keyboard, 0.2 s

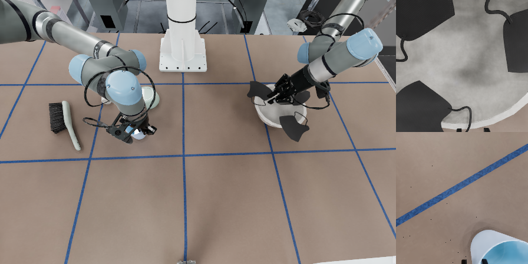R -198 633 287, -11 99 6, -88 -13 45, 20. L 337 562 417, -42 91 5, -12 0 -99, 29. Camera 703, 4 91 41, 100 -5 0

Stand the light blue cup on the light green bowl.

R> r3 s1 x20
